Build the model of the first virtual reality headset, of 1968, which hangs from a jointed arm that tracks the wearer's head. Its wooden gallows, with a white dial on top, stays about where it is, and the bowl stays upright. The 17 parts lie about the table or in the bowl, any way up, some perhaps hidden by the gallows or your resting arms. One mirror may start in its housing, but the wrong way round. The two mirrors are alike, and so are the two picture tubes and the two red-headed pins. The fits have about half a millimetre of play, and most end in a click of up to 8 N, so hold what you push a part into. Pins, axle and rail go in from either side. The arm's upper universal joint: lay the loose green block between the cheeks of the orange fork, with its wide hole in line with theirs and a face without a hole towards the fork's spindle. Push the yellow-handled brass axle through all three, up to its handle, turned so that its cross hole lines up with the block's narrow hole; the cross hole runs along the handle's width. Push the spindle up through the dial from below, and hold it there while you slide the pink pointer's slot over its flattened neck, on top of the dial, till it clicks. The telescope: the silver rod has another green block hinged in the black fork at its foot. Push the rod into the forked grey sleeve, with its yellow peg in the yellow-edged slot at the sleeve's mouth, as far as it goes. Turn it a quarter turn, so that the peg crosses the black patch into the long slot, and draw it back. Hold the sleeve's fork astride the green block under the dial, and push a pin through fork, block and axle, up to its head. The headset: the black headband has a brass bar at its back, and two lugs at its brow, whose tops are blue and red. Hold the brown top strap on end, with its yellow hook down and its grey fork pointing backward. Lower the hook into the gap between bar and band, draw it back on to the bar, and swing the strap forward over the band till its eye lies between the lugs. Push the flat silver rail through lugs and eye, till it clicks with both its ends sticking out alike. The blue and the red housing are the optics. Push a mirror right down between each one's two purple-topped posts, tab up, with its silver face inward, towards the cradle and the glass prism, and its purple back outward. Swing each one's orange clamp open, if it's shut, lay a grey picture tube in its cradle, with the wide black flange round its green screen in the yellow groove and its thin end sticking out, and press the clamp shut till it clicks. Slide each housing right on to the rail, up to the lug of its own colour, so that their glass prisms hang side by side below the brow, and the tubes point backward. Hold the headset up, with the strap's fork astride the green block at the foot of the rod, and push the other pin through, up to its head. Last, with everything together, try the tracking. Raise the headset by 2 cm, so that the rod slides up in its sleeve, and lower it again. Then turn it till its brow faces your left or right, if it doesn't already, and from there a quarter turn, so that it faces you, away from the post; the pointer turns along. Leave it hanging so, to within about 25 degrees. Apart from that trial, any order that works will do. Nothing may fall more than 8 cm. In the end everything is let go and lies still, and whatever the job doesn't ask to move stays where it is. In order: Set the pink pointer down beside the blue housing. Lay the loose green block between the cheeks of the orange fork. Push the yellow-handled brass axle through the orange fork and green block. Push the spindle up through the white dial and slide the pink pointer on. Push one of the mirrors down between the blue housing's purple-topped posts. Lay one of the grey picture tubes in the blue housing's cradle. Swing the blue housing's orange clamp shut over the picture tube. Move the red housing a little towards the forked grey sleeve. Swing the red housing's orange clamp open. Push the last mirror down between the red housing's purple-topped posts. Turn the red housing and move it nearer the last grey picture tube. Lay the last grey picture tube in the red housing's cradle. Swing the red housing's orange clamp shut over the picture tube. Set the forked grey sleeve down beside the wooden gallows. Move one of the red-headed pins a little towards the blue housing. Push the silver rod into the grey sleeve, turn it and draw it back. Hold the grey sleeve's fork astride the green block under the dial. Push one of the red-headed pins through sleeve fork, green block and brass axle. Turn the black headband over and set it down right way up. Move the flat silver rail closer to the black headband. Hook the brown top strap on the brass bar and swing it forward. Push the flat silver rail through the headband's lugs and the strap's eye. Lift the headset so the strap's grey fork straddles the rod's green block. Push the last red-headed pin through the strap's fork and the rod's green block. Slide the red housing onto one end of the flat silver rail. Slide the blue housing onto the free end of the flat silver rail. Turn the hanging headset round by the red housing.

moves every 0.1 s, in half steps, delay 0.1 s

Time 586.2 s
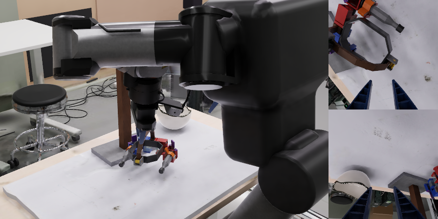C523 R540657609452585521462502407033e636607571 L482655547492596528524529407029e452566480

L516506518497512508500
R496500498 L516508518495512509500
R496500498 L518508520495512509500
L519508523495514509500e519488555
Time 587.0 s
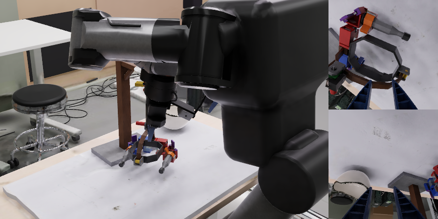C523 R540657609452585521462501408033e636607572 L489657555484596524504525403029e458565498

L518508520493514509500e528482550
L514506518495510507500e527476544
L512506516495510509500
L516508518493512509500
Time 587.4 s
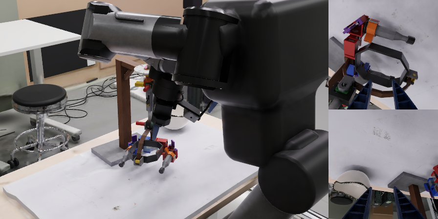C523 R540657609452585521462501408033e636607572 L492658559480596522494521402029e463563507

L520508521493514509500
L518506520493512509500e537484541
L514506516495510507500e534480537
L512504518495510507500
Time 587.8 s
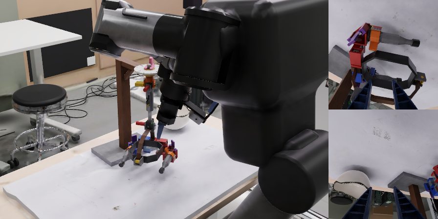C523 R540657609452585521462501408033e636607572 L496659564476595519483516403029e470563515

L512506516493510507500
L514506516495510507500
L510506515495508507500
L510506513495508505500e531492524
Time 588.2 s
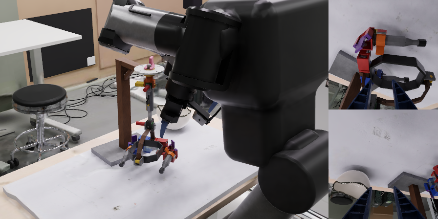C523 R540657609452585521462501408033e636607572 L499660567472594518475511404029e476562520

L511506511495506505500e527490522
L505504509497506506500
L507504507498504504500
L505504509496504503500
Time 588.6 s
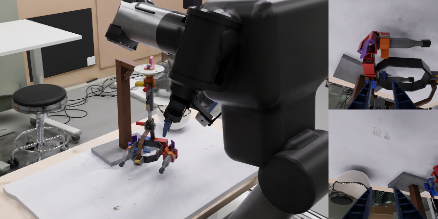C523 R540657609452585521462501408033e636607572 L501661570470594517471508405029e480561524

L507504509496504503500
L505502507498504504500
Re499502496 L504502502e506506503
L504502502498502502500
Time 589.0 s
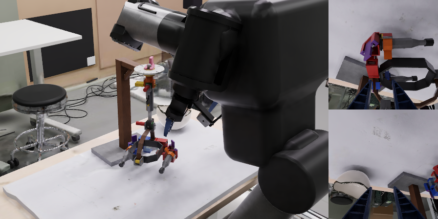C523 R540657609452585521462501408033e636607572 L502661571468594516468505405029e483562525

Re501502496 L504504502e502510500
L506504503498502500500
Re500500498 L504504502e502512500
L506504503500502502500
